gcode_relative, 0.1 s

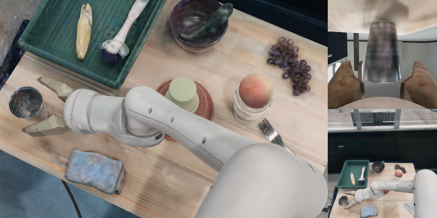R 407 289 82, -21 94 -28, -98 -22 -1, 110. Camera 208 -121 1101, 29 13 -95, 41 -91 0

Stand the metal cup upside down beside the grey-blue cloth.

G91 G1 X-1.1 Y4.1 Z-8.0 A0.0 B0.0 C0.0 S110.0
